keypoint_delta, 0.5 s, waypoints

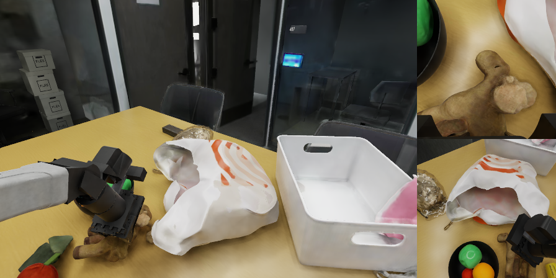R -222 468 380, 7 90 44, 97 3 -23, 39. Camera 510, -1 46 89, 100 2 0

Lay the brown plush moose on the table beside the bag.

R498499501505495506486495515
